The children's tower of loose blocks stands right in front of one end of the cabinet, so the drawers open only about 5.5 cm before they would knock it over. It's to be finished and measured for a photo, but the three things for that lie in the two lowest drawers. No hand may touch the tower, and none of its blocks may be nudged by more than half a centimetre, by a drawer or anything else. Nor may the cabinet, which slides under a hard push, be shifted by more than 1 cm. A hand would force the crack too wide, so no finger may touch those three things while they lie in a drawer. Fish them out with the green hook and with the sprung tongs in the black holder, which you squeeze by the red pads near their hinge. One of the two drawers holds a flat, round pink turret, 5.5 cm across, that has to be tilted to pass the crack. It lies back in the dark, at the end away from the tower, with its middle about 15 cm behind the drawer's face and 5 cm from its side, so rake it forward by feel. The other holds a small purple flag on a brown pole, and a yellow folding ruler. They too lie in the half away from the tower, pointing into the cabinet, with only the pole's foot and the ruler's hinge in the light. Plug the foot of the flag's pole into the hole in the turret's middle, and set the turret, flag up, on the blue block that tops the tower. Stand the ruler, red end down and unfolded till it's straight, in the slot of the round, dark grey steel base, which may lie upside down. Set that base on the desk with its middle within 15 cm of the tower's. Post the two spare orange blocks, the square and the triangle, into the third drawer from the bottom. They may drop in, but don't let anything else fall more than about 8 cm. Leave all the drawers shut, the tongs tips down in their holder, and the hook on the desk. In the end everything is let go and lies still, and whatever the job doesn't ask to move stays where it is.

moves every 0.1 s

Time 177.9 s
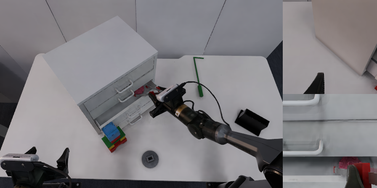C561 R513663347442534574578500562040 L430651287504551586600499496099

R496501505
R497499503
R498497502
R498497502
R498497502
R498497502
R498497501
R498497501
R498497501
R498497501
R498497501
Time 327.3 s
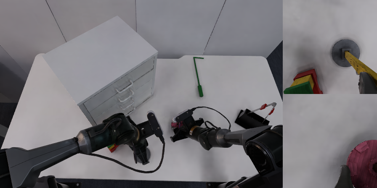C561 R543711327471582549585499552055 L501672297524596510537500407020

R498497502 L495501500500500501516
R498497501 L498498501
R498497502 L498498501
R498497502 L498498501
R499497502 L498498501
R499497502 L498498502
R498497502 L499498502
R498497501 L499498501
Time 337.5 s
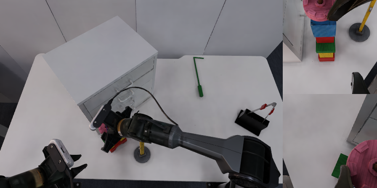C561 R470666309448581528547500588055 L454657279552574543562501422029

R504504503500519499490 L501502500
R505506503500520498490 L501502500
R506506503500520498490 L502502500
R507505504500520498490 L502502500
R507505504500520498490 L502502500
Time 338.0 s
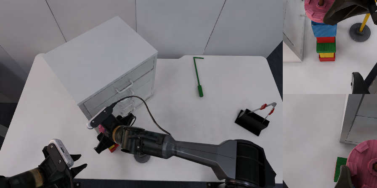C561 R469667309457581540569501573055 L453657279552574543563502422029

R507505504500520498490 L502502500
R507507504500514498490 L502502500
R507509505501508498490 L502502499
R506509505502504497490 L502502500
R506507504502502497490 L502502500
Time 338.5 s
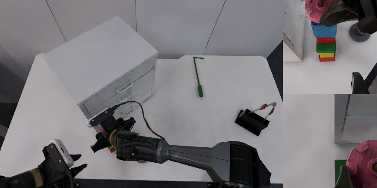C561 R470668310463581545579502562055 L453657279552574543563502422029

R506506503501501497490 L502502500
R506505502501501497490 L502502500
R505505502501500497490 L502502500
R505505503501501497490 L501502500
R505505503501501497490 L501502500
R506504502501501497490 L501502500
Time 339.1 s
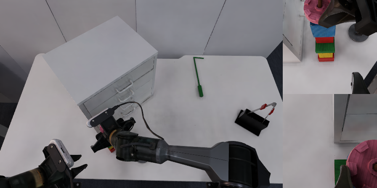C561 R470669310463581545579501562055 L454657279552574543562501422029

R506503502 L501502501
R506503502 L501502501
R506503503501500497490 L501502501
R506503503 L501502501
R505503502 L501502500
R505503503 L501502500
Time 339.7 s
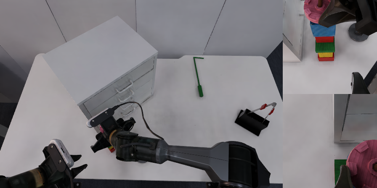C561 R470669310463581545579501562055 L454658279552574543563501422029

R505503502
R505503503
R505503503
R505503502
R505503503
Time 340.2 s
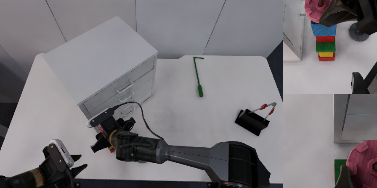C561 R470669310463581545579501562055 L453658279552574543563501422029

R505503503
R505503503
R505503503
R505503502
R505503502
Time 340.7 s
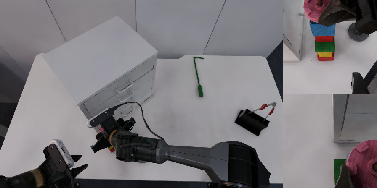C561 R470669310464581545579501561055 L454658279552574542563501422029

R504503502
R504502502
R503502502
R503501502
R503501502
R504503502
R505505502
R505507501
R504506501
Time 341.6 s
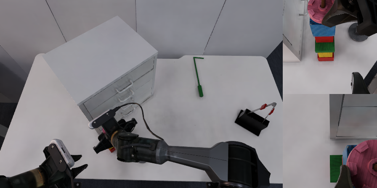C561 R472672309466582546579498562055 L454658279552574542563501422029

R502503501
hold
R499497502
R499497502
R499497502
R499496501
R499497501
R499497502
R499497502
R499496501
R499496501
R499497502
R499497502
R499497502
R499497501
R499497501
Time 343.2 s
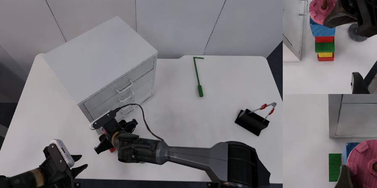C561 R472673309466582546578498562055 L454658279552574542563501422029

R499497501
R500497501
R500497501
R500497501
R500497501
R499497501
R499497501
R500497500
R500497500
R500498500500501501537
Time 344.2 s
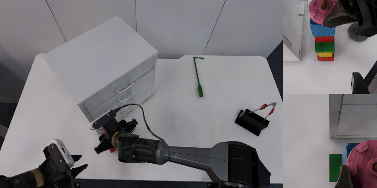C561 R472672309466582546578498562060 L454658279552574542563501422029

R500498501500501501537
R500498501500500501525
R500498500500500501506
hold
hold
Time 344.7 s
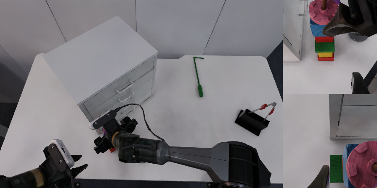C561 R472672309465582546579499562091 L454658279552574542563501422029

hold
R501487499
R502475498499500499500
R505463497499497500500
R508458495499493501500
R512456492500488503500
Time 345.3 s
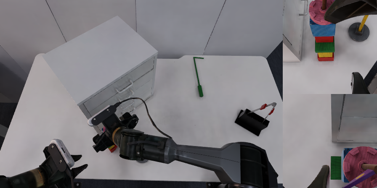C561 R473660308461581544575501566091 L454658279552574542563501422029

R515455490500484504500
R522465490501481502500
R526478488501479500500
R518492491501485499500
R515497491501486501500
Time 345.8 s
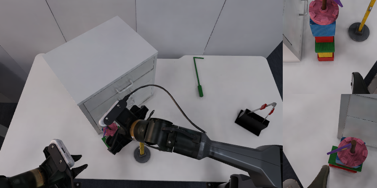C561 R481648305449579535557501582091 L454658279552574542563501422029

R515499491501487502500
R515498492502487502500
R509497494501491502500
R507497495501493502500
R507498495501493502500
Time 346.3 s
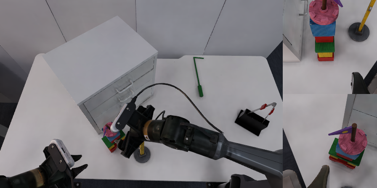C561 R487647303444577529546500589091 L454658279552574542563501422029

R507498495501493502500
R506498495501494503500
R506498496501495503500
R506498496501495503500
R505498497501495502500
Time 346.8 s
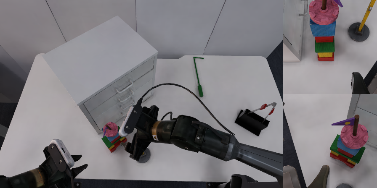C561 R491647301440575526538498592091 L454658279552574542563501422029

R502498498500497502500
R500498498
R499499499
hold
R498499499
R498499500
hold
R498499500
hold
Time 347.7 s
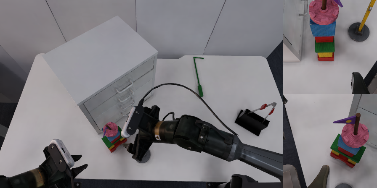C561 R491646301439575525537498593091 L454658279552574542563501422029

R498499500
hold
hold
hold
hold
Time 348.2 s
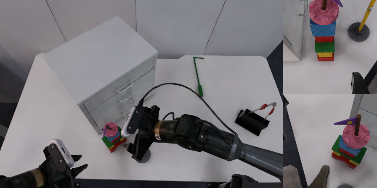C561 R491646300438574525537499593091 L454658279552574542563501422029

hold
hold
hold
hold
hold
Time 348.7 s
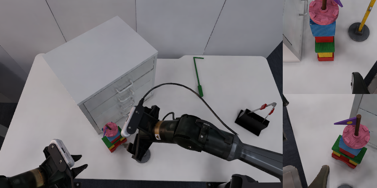C561 R491646300438574525537499593091 L454658279552574542563501422029

hold
hold
hold
hold
hold
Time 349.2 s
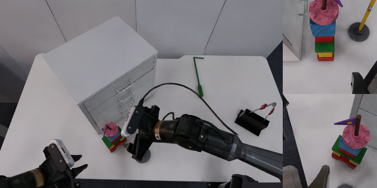C561 R491646300438574525537499593091 L454658279552574542563501422029

done
